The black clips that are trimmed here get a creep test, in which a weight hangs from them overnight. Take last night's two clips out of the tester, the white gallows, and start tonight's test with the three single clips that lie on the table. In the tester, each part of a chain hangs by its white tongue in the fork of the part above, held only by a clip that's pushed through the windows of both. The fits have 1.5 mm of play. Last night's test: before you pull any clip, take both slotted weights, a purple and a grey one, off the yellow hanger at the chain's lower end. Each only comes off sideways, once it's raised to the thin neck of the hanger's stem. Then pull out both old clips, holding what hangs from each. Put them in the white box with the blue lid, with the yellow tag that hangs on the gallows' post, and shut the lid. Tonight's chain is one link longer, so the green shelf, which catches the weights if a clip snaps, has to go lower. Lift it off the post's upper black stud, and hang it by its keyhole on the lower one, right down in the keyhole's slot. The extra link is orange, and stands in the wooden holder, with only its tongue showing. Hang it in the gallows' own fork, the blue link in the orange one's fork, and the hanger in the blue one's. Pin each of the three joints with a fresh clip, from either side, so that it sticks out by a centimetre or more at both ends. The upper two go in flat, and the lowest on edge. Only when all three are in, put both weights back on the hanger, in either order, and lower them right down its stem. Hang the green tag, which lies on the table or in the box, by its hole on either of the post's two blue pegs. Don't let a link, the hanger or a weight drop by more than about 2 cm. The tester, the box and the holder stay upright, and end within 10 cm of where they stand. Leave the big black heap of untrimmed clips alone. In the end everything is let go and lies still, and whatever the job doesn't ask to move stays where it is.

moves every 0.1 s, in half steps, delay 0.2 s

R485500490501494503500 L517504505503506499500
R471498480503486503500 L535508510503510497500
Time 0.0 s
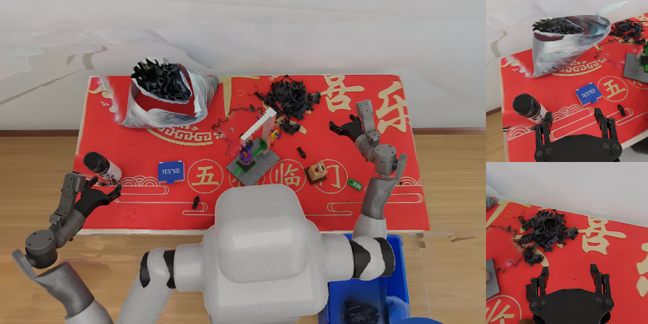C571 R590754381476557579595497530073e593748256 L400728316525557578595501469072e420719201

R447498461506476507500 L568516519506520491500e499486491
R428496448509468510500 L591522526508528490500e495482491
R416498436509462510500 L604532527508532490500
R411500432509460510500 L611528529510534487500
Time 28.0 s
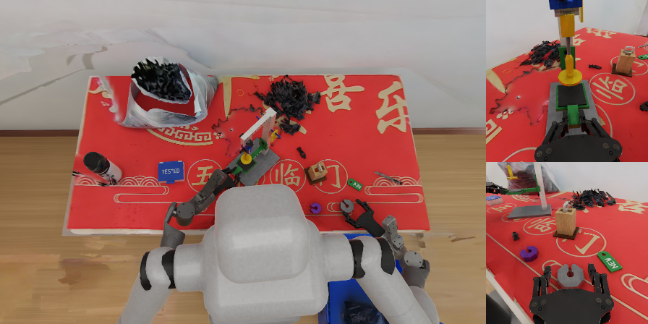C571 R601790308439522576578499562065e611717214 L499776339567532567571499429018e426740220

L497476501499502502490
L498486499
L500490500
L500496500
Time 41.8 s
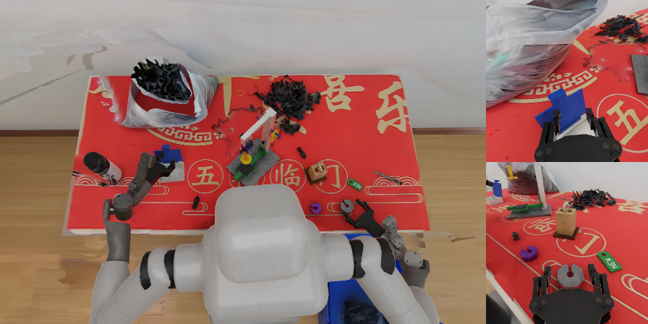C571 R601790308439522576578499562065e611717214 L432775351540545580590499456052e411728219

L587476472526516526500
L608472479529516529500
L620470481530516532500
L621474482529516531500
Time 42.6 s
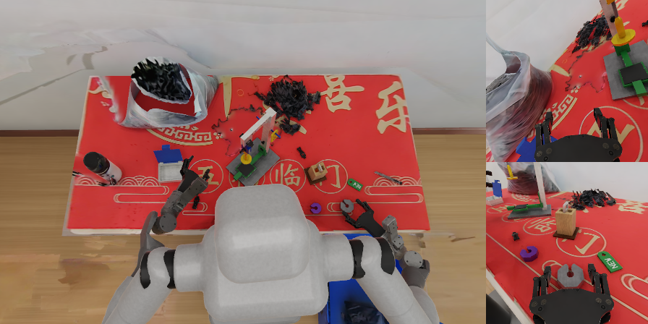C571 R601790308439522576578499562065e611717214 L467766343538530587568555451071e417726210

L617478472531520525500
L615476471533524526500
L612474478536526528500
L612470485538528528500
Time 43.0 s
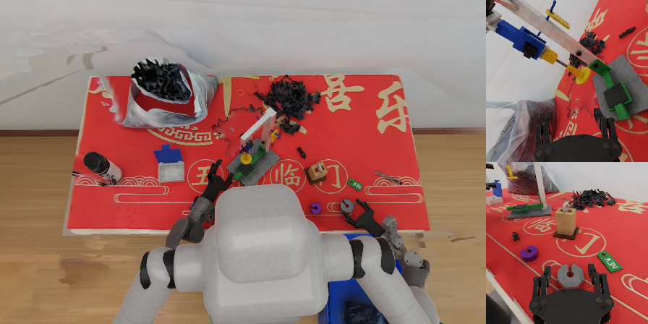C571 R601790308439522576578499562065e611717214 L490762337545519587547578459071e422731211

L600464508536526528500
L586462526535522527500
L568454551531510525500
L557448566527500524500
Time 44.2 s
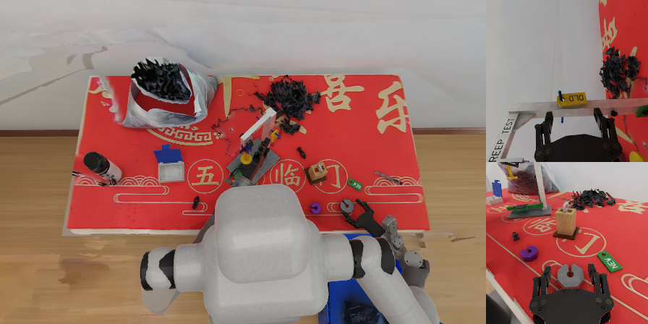C571 R601790308439522576578499562065e611717214 L524742352552500585505600497071e439750234

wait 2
L508500512
L516498524
L524496536500498500500
L529496540500496500500
L524496531
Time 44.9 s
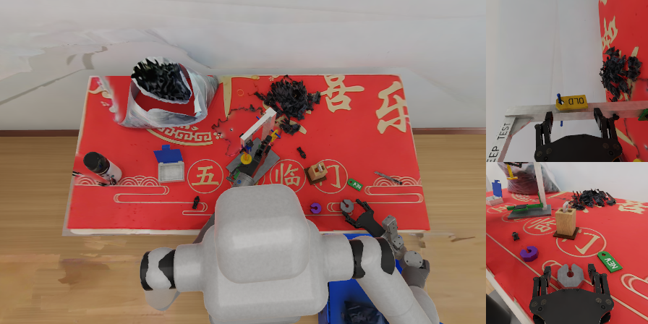C571 R601790308439522576578499562065e611717214 L526742355551501586505600496071e441751236

L516496519
L507500509
L503500503
hold
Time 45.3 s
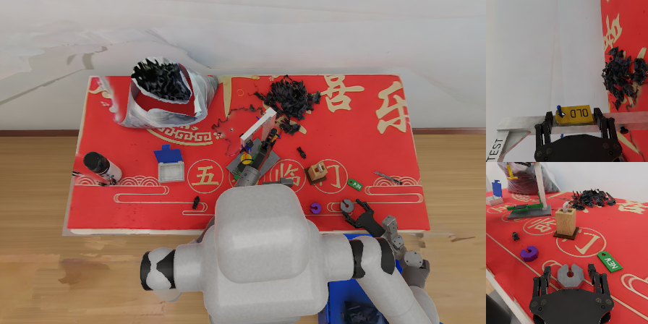C571 R601790308439522576578499562065e611717214 L530742360550501587505600496071e446753241

hold
hold
L500498500500500500460
L500498500500500500460
L500498500500500500460
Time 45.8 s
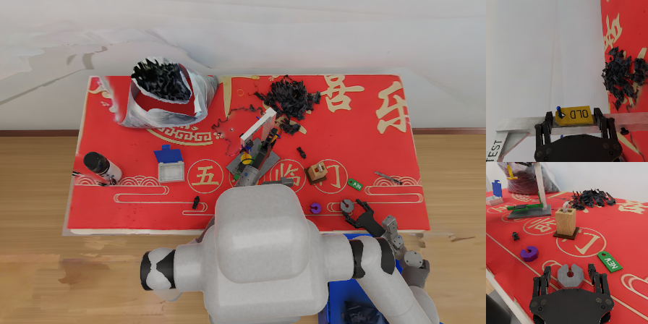C571 R601790308439522576578499562065e611717214 L530742361550501587505600496065e447753241

L500500500500500500460
L500500500500500500460
L500500500500500500460
hold
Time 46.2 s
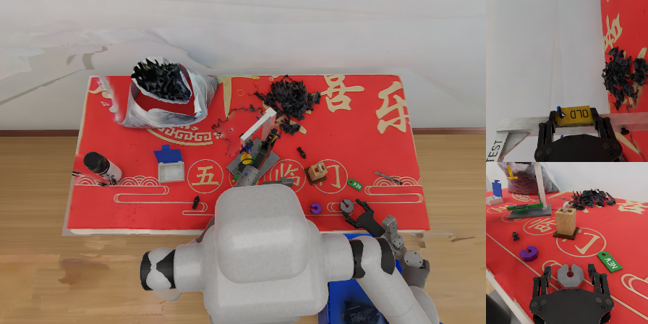C571 R601790308439522576578499562065e611717214 L530742361550501587505600496059e447753241

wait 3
L510496491500506500490
L517494483500512500490
L523494475500518500490
L524494473502520501490
L520496476502516501490
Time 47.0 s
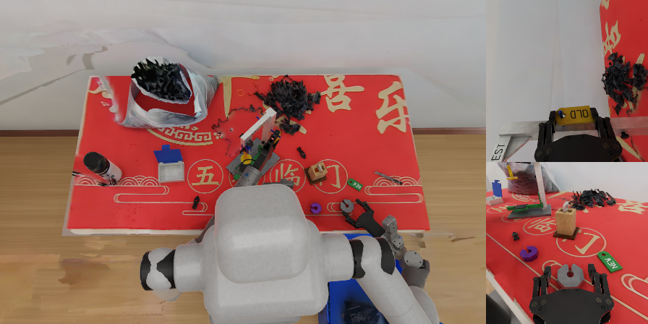C571 R601790308439522576578499562065e611717214 L533741358555501583505600496059e445753242

L517496479500514500490
L500496472499510497490
L484498464496506494490
L456516448489500489490
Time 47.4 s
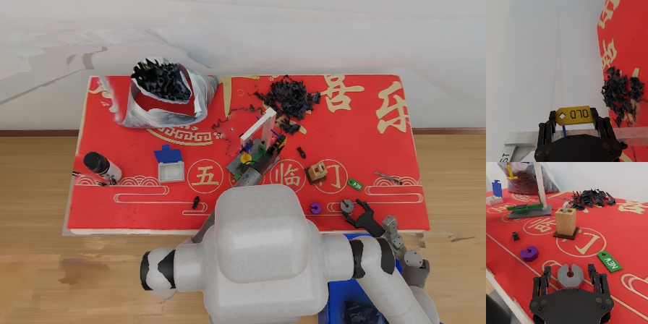C571 R601790308439522576578499562065e611717214 L537740353564501577505600495059e441752241

L435528437484498485490
L414542435478490485490
L403546442474484485490
L395550456473478483490
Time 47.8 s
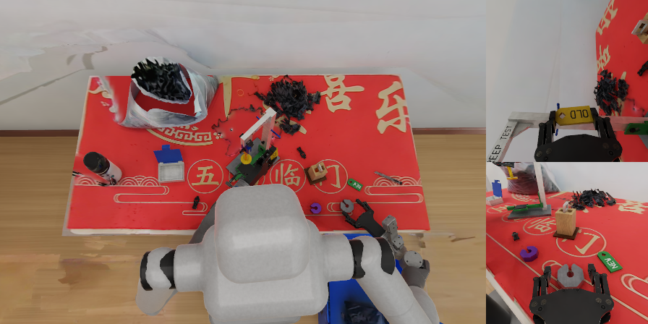C571 R601790308439522576578499562065e611717214 L527744343564501577514598487059e433747230

L390548469473472481490
L384548488473464481490
L384546503473462481490
L384542516476460480490
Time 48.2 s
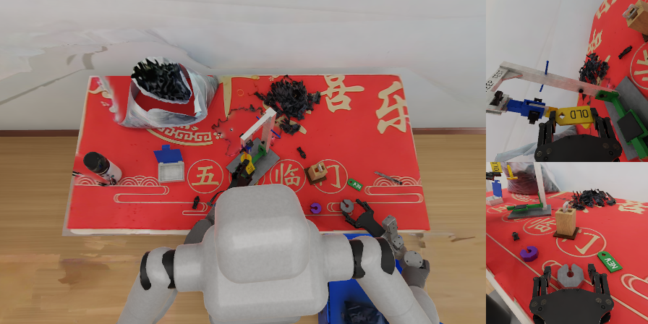C571 R601790308439522576578499562065e611717214 L506753336550509586532591472059e426736214

L383538522480458479490
L384538525482456480490
L384542527480458481490
L384538527480458479490
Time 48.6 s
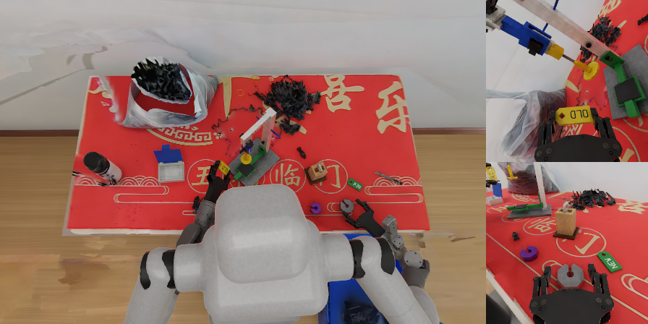C571 R601790308439522576578499562065e611717214 L482762339525518595554579470059e430732206

L382536526482458480490
L383538524483460478490
L383536524483460478490
L381538521483460478490
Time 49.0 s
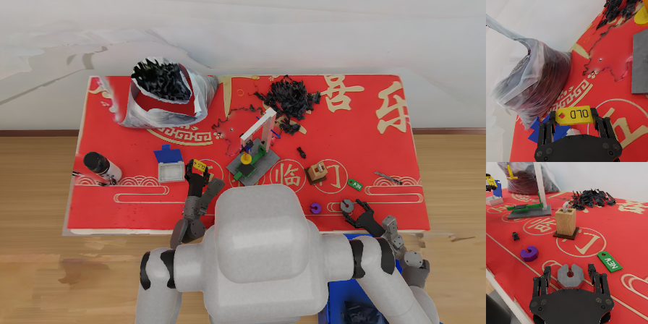C571 R601790308439522576578499562065e611717214 L459771344501530595573564479059e439734205

L384538520483462478490
L403538515486468481490
L421534514491472486490
L449530508494480489490
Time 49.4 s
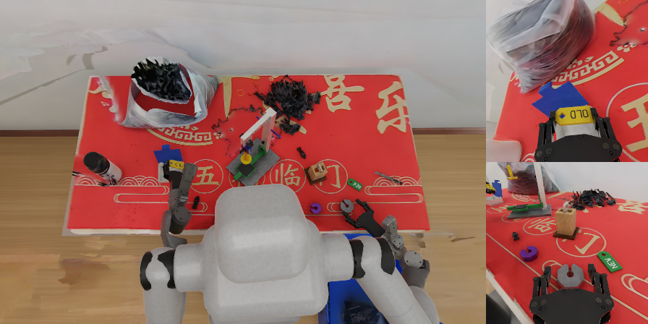C571 R601790308439522576578499562065e611717214 L436779348482544588587549493059e447740210

L470520505497486492490e493510519
L486510503497494497490e486504509
L495502502
hold
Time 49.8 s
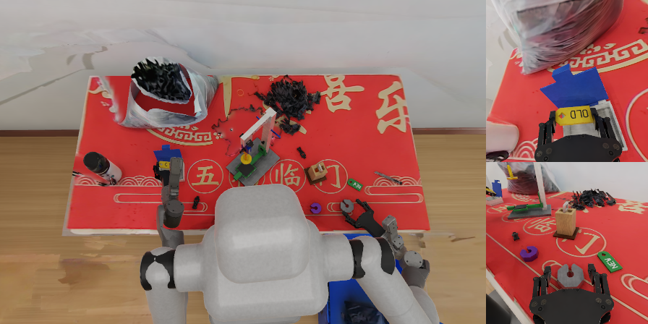C571 R601790308439522576578499562065e611717214 L427785349474550583591542503059e449744215

hold
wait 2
L498514499
L499528497
L497530497
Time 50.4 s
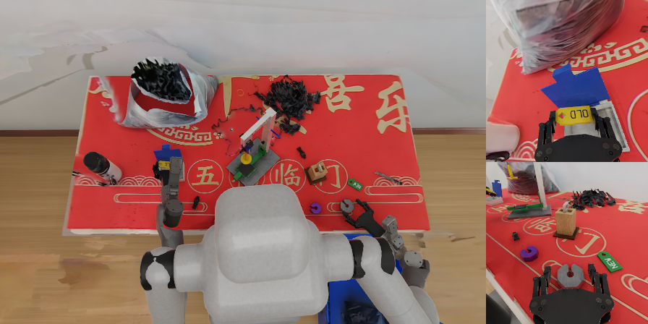C571 R601790308439522576578499562065e611717214 L427786349474550583590542503059e449744215

L499524497
L500512500e487498499
L500504500e487498499
hold
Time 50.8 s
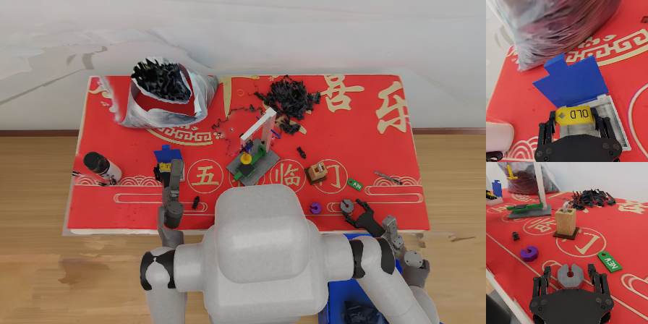C571 R601790308439522576578499562065e611717214 L426791349474550582590543502059e448744215

hold
hold
R484492507502500501470 L500500500502500501514
R469486513502500501470 L500500500502500501508
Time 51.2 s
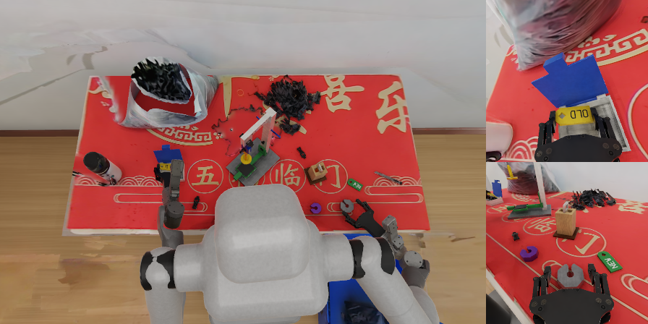C571 R601790308439522576578499562065e611717214 L426791349474550582590543503059e447744215

R440474521503498503481 L500502500500500500506
R420464526506496507500
R404456530507494509500 L500482500
R399454533506496507500 L500464500e482494497
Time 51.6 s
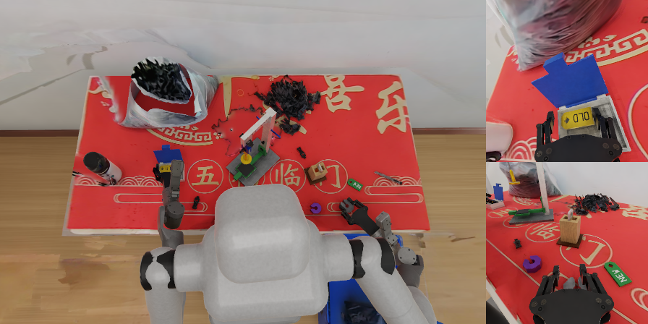C571 R593786312438519576578498563036e609717212 L426791349474550583590543503067e447744215

R398450534506496507500 L506446500503504497500e476490490
R398448534506496507500 L512442498506508496500
R398448534506496507500 L541438495512520486500
R397446536506496507500e460524493 L568436493520532478500
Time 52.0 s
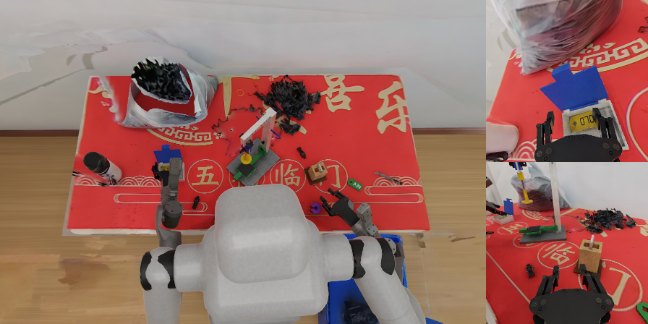C571 R573777319435514575576499565036e604718209 L427784349476549584591541502067e444742213

R397446536506498507500e458528496 L585438487523536475500
R399444537508498507500 L595442482522538472500
R399444533506496507500 L599442479522538472500
R400442535506498507500 L596440480521536474500
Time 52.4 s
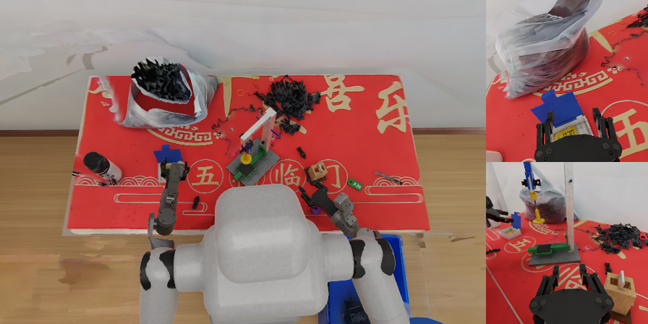C571 R552767326433509574574499567036e597722208 L443771347504538592595526485067e440736207

R398440534506498507500 L597440479520536476500
R399440533506496507500 L597436479521536474500
R400440533507496505500 L594434475521536474500
R402442536507498505500 L593434473520536476500
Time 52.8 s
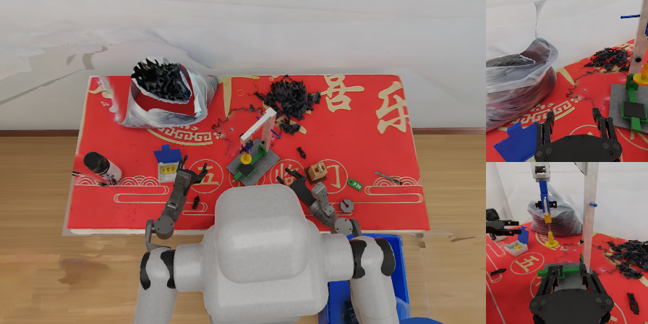C571 R532757333432505573573500568036e591728210 L464758343535519592592511462067e437732203

R420452533506498507500 L593438473520536476500
R435462528504498506500 L594438475521536474500e498524525
R457478521 L579452486518530477500e504530532
R472484515 L564462497515524480500
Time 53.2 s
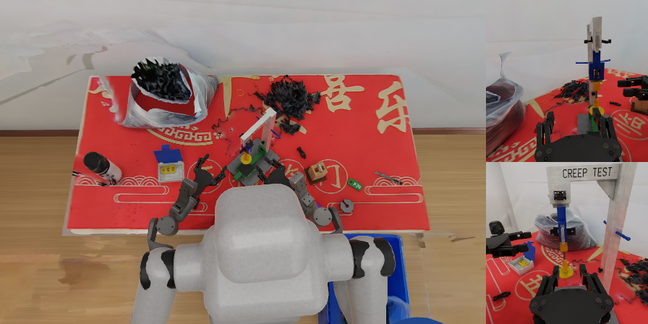C571 R514748339430500572572499570036e585735215 L483744338560496580580502440067e434733205

R488492508e512506513 L542476502509516488500
R495496502e520502510 L528484505507510494500
L514492503504504495500
L504496501
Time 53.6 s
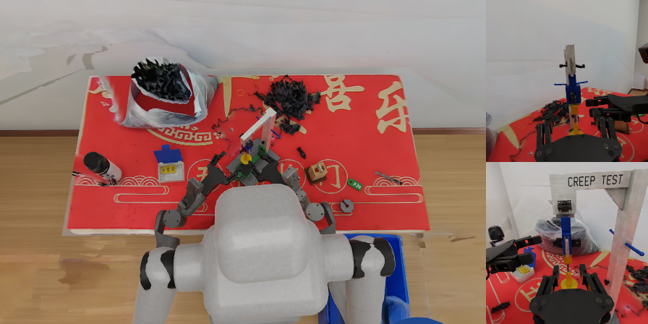C571 R510745342431499572572500569036e583738218 L495738337570483569570500428067e435738211

hold
hold
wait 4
R491500512 L500500500500500500460
R481500520 L500500500500500500460
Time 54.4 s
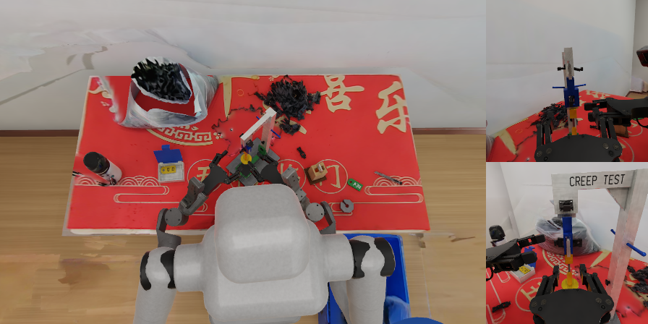C571 R509745341430499572572499570036e584738219 L496737337571481568569499428067e435739213

R471500529 L511498511499500502471
R467500534 L520498519499500502490
R474498528e501522539 L529494529
R482498519e513514531 L536498534498498499500
